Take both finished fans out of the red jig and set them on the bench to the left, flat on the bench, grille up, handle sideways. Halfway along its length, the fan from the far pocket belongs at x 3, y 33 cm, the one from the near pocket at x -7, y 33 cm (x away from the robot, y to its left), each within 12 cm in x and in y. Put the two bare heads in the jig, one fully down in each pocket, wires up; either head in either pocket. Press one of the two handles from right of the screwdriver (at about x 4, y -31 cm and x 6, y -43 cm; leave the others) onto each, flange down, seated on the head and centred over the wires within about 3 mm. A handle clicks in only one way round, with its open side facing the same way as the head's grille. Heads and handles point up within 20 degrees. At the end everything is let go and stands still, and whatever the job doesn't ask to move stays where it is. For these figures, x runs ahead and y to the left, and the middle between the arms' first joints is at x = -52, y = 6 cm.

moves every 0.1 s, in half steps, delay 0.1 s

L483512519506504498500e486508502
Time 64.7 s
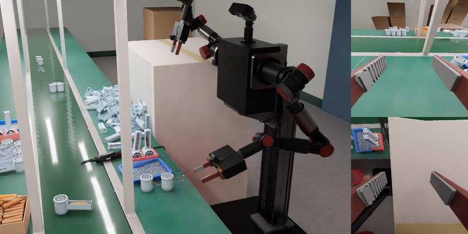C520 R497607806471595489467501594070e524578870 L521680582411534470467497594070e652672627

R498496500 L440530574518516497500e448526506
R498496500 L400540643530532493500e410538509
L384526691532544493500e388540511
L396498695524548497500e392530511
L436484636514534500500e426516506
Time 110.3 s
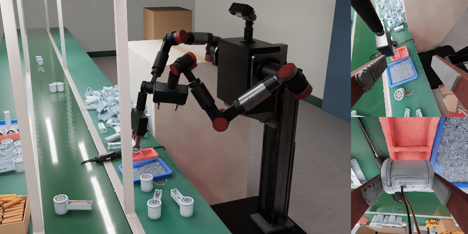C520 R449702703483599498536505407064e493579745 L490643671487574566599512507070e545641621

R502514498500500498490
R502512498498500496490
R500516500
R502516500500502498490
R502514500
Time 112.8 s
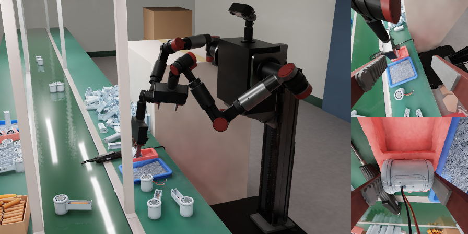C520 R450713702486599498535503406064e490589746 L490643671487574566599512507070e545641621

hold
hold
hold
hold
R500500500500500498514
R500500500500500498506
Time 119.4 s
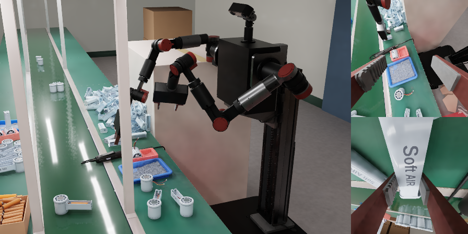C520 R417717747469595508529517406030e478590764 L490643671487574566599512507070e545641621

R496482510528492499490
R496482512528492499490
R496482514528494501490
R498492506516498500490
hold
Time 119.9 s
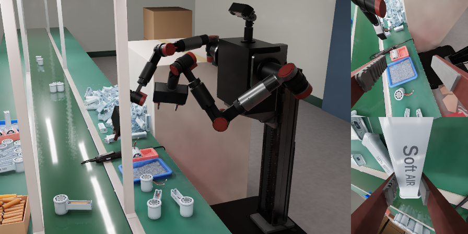C520 R416712749468590529534540415030e481594757 L490643671487574566599512507070e545641621

hold
hold
hold
R502500502502498500490e500498500
R504500508508490498490e500498498
R506500514514482496490e502500498
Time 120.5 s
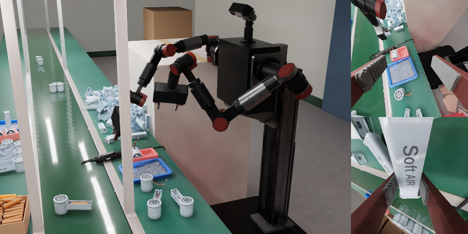C520 R416712750468589531536542417030e481595756 L490643671487574566599512507070e545641621

R509498518520474497490e502500496
R509496522528466495490e504502494
R507494522534458493490e506506490
R507492522538452493490e506504490
R505488518542448493490e506506490
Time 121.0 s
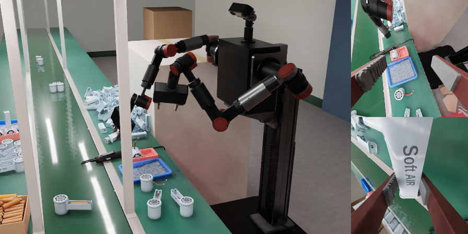C520 R418711756460582542561557445029e482595755 L490643671487574566599512507070e545641621

R502482510546444493490e506506488
R502480498548440493490e508506488
R500478486548436491490e508506488
R499476472550434494490e508504488
R501474458550432496490e510506486
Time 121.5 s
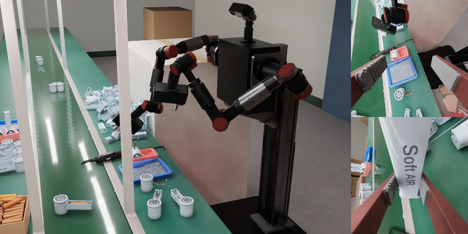C520 R418705756440565547578561516029e484597752 L490643671487574566599512507070e545641621

R508476444548430497490e510504486
R512476430548430499490e510506486
R520478421546432501490e510508488
R529480413540434503490e508506488
R539482407538436505490e510504488
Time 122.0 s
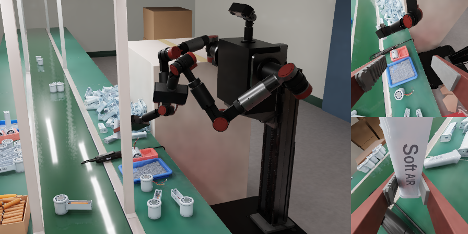C520 R422699739416548524544536582029e487598748 L490643671487574566599512507070e545641621

R547482405534438507490e510506488
R555484408530442507490e508504490
R559484414524448509490e508504490
R560484422520452509490e508504490
R560486430516458508490e506504492
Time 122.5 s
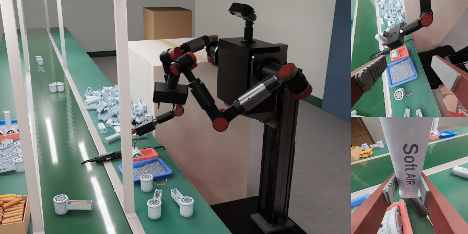C520 R435694715409540488491509599029e489600745 L490643671487574566599512507070e545641621

R556488442512464508490e506504494
R547490453510472506490e504502494
R535492467506480504490e504502496
R521496483502488502490e502500498
R508498492e500500500
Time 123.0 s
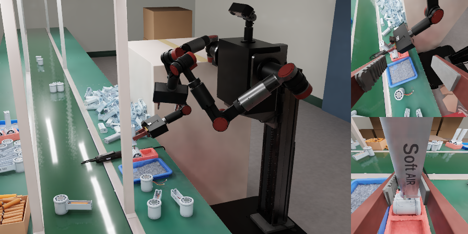C520 R447692702413537468465498594030e490600744 L490643671487574566599512507070e545641621

R504500496
hold
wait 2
R504508496
R504516494502502498490
R504520496
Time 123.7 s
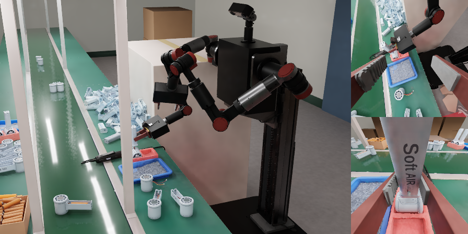C520 R448693701413537467464498593030e491602744 L490643671487574566599512507070e545641621

R502522500
R504524500e512518488
R504522500e514516486
R502512498
R502510500
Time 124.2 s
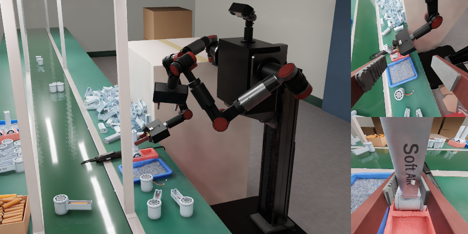C520 R448698701413537468464497593030e493606742 L490643671487574566599512507070e545641621

R502514500
R502516500
R504516502
R504514500
R504516500
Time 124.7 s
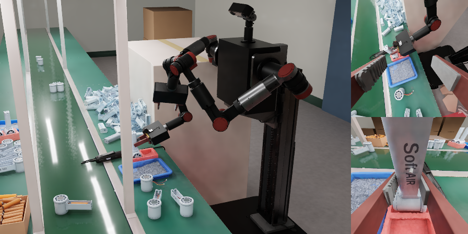C520 R448700701412535468464496593029e493609742 L490643671487574566599512507070e545641621

R504512500
R504508500e510500490
R502508500e508498490
R502508498
R504498498
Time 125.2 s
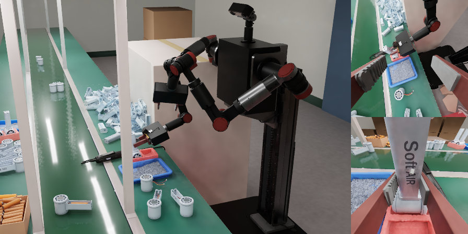C520 R447700700412534467464496593029e494609741 L490643671487574566599512507070e545641621

R504486500
R504480500
R502476498
R500486498
R498496498
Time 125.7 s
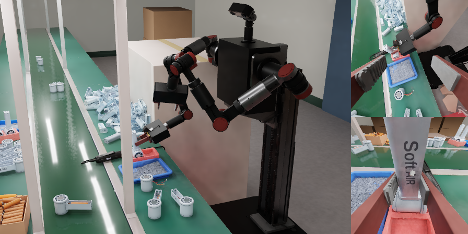C520 R449698701413538468464497593029e494605740 L490643671487574566599512507070e545641621

hold
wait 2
R502506500
R500514500
R500512500
R502508500
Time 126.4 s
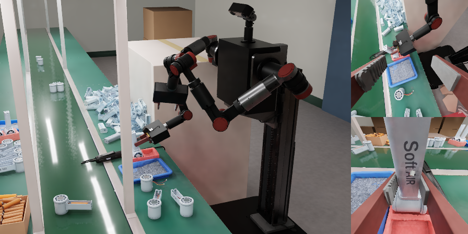C520 R448699701413538468464497593029e494606740 L490643671487574566599512507070e545641621

R500504500500500500517
R500502500500500500517
R500500500500500500513
hold
hold
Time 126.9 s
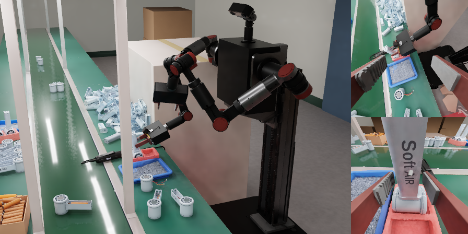C520 R449700701413538468464497593045e494607740 L490643671487574566599512507070e545641621

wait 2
R508494502
R514488504
R516488506
R514484504
R516486504
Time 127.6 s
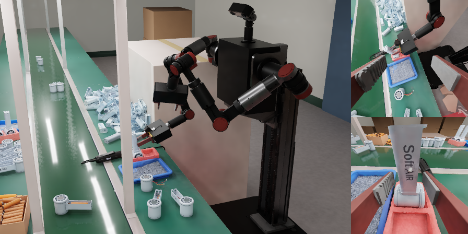C520 R451698702413538468464497593045e494605740 L490643671487574566599512507070e545641621

R516486504
R514486506496502494500
R512486506492504488500
R510484502491504482500
R508484502489506478500
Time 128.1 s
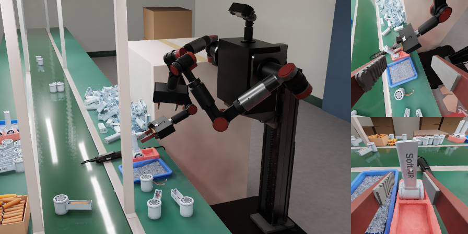C520 R456694703415542468466503594045e494599741 L490643671487574566599512507070e545641621

R506482502487508476500e477450531
R506480500487506476500
R500486500492504488500
R498496500
hold
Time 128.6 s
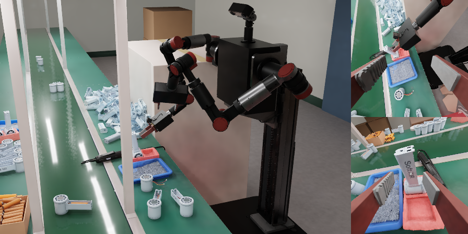C520 R457690703422553467472517595045e489588747 L490643671487574566599512507070e545641621

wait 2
L494508498500496498500e502502500
L478528493498482488500e502504500
L460556485493466476500e502504500
L449582474487452468500e502506500
L441604462483440463500e504508502
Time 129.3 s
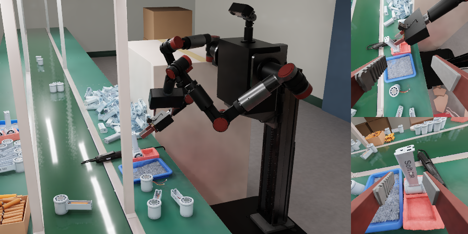C520 R457690703422553467472517595045e489588747 L484651668484578560597499526070e545641621

L442622448479434463500e504508502
L450630434475434465500e504508502
L460632423471434471500e504508502
L470622419469438479500e506510502
L480608419468448485500e504508502
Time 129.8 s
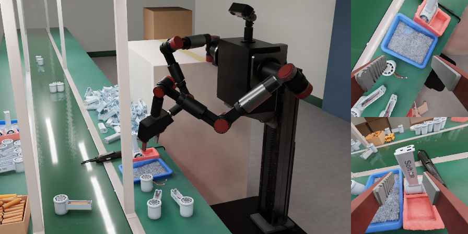C520 R457690703422553467472517595045e489588747 L470685651483594529559486580070e546643621

L488588426472458489500e504506502
L494562442478470493500e502504502
L499534466488484498500e502504500
L500512488496494500500e502504498
hold
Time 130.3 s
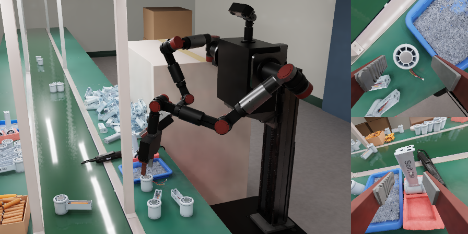C520 R457690703422553467472517595045e489588747 L468703636485599506532500595070e547645621

hold
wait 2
L498514498e502502498
L498540492e506508496
L500542490e506510496
L500522496e504504500
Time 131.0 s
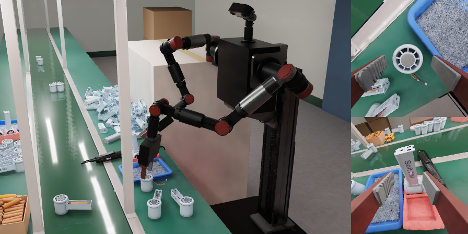C520 R457690703422553467472517595045e489588747 L468708635485599505531500595070e548646621

L500504500
hold
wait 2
L498508502
L496516502500502500500
L498518502
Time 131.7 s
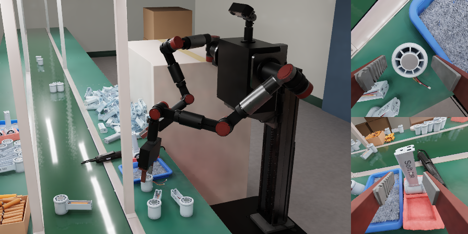C520 R457690703422553467472517595045e489588747 L468711634485599505531500595070e548646621

L498516502
L498508500
L498510500
L498512502
L498510502
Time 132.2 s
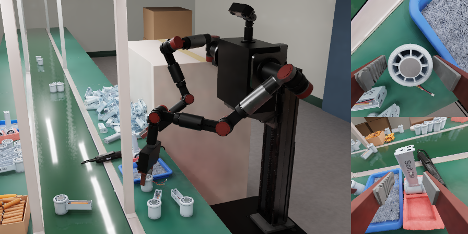C520 R457690703422553467472517595045e489588747 L467714635485599505531500595070e548646621

L498508500
L498506500
L500504500500500500460
L500502500500500500460
L500500500500500500460
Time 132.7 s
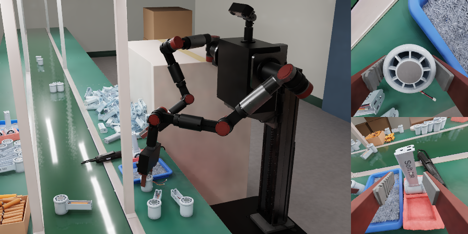C520 R457690703422553467472517595045e489588747 L467716635485599505531500595058e548646621

L500500500500500500460
L500500500500500500460
L500500500500500500460
L500492502500498498490
L500484500500494498490
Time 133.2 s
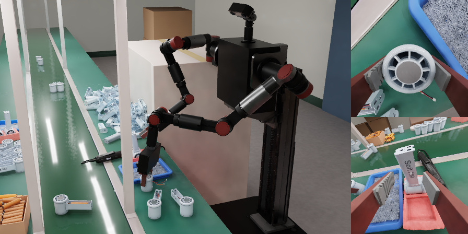C520 R457690703422553467472517595045e489588747 L467716635485599505531500595056e548645621

L500484498502486494490
L500486496502480490490
L500484492502478488490
L502484490502478488490
L500488496500488496490
